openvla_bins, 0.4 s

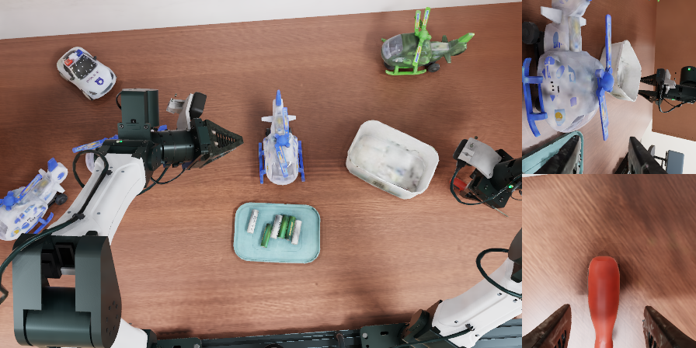R 443 24 911, -22 18 96, 58 -76 28, 44. L -53 -59 806, 86 -10 50, 46 -28 -84, 27. Camera 900, 0 -32 -95

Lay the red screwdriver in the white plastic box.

128 129 134 128 128 129 117 128 128 128 128 128 128 75
